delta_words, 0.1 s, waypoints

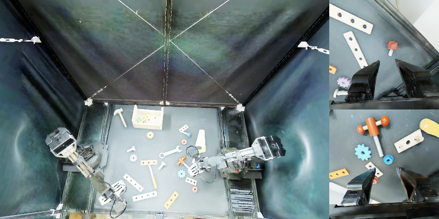R 215 1180 148, -14 99 -1, 86 12 50, 52. L -261 1176 15, 10 99 -10, -77 1 -64, 37. Camera 1246, 1 90 44, 100 -2 0

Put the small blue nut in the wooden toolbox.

R right 0 ccw 1 tipleft 1 close 1 L left 2 down 2 near 4 cw 1 close 1
